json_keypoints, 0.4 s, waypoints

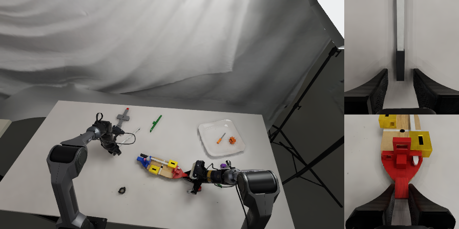R 276 -103 27, 20 74 -64, 97 -26 0, 18. L 381 305 18, -1 1 -100, -56 -83 -1, 37. Camera -70 -37 919, 64 3 -77, 9 -100 3
{"right": {"points": [252.9, -191.8, 104.6, 258.1, -98.1, 27.4, 294.9, -107.9, 27.4]}, "left": {"points": [381.4, 303.7, 137.7, 364.7, 281.3, 17.5, 396.8, 329.0, 17.9]}}

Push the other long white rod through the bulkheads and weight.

{"right": {"points": [253.0, -191.7, 104.8, 264.9, -99.8, 27.6, 288.2, -106.0, 27.6]}, "left": {"points": [382.2, 303.1, 134.6, 366.7, 282.6, 14.6, 396.0, 325.3, 14.7]}}
